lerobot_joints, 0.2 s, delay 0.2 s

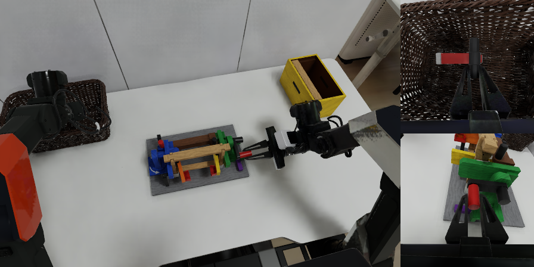R joints 5 115 -39 -18 73 -68, 295 -144 75, 9 96 -26, 97 -2 25, 15. L joints -4 130 -101 22 18 -1, 534 339 93, 65 26 -71, 14 -97 -22, 11. Camera 43 44 671, 49 -11 -86, -22 -98 0
{"right_j1.pos": 5.5, "right_j2.pos": 115.4, "right_j3.pos": -39.0, "right_j4.pos": -18.0, "right_j5.pos": 73.2, "right_j6.pos": -68.5, "right_grip.pos": 17, "left_j1.pos": -4.5, "left_j2.pos": 130.3, "left_j3.pos": -100.5, "left_j4.pos": 22.0, "left_j5.pos": 18.5, "left_j6.pos": -1.0, "left_grip.pos": 12}

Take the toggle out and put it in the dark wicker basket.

{"right_j1.pos": 5.5, "right_j2.pos": 115.4, "right_j3.pos": -39.0, "right_j4.pos": -18.0, "right_j5.pos": 73.2, "right_j6.pos": -68.5, "right_grip.pos": 0, "left_j1.pos": -4.1, "left_j2.pos": 130.3, "left_j3.pos": -96.1, "left_j4.pos": 17.8, "left_j5.pos": 18.2, "left_j6.pos": -0.9, "left_grip.pos": 0}
